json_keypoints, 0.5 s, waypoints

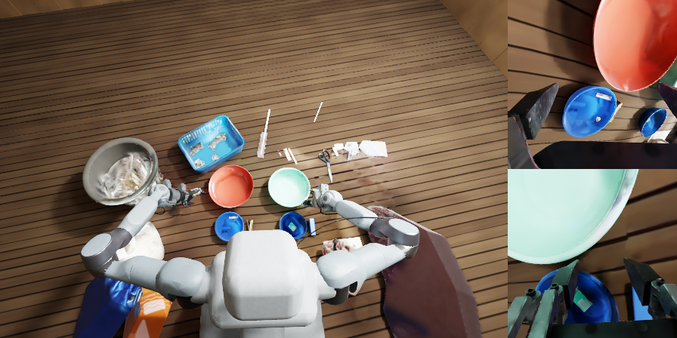R 390 -300 114, 16 24 -96, -7 -97 -25, 52. L 429 327 217, 18 -45 -87, 43 -76 48, 101. Camera 30 13 1517, 40 0 -92, -3 -100 -1
{"right": {"points": [370.3, -328.6, 229.0, 391.9, -265.4, 123.1, 387.2, -334.6, 105.1]}, "left": {"points": [406.6, 381.1, 321.9, 455.0, 281.2, 246.2, 402.7, 373.2, 187.9]}}

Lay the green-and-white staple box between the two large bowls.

{"right": {"points": [313.4, -279.6, 209.1, 320.8, -222.7, 97.7, 341.8, -291.7, 87.6]}, "left": {"points": [399.1, 381.8, 341.4, 447.5, 281.5, 266.2, 395.7, 373.6, 207.3]}}
